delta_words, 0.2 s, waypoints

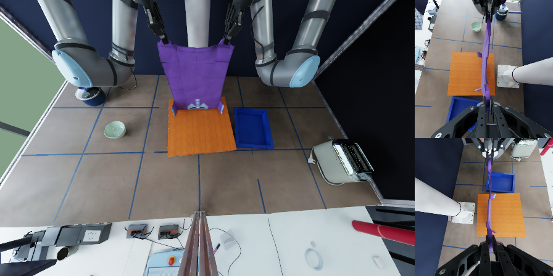R -154 262 543, 21 97 9, 11 6 -99, 12. L 91 263 568, -23 97 3, -12 -6 99, 12. Camera 815, 5 91 41, 100 -5 0

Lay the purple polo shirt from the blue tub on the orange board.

R left 2 down 19 away 15 tipaway 3 close 11 L left 2 down 19 away 15 tipaway 3 close 12
